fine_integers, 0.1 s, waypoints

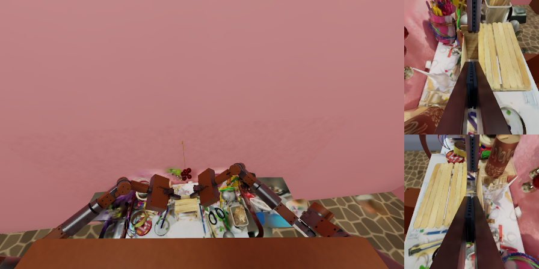R 391 43 139, -6 67 -74, 100 9 0, 0. L 385 125 131, 7 -74 -67, -100 -10 0, 0. Base. Camera 55 1 871, 75 -1 -66, -1 -100 1
39149,4287,13945,-16935,-18639,-6581,0,38535,12505,13089,18266,-16532,8073,0,0,0,0

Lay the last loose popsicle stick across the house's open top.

39337,4163,13698,-16941,-18638,-6582,0,38851,12589,13107,18224,-16499,7945,3,-2,0,2
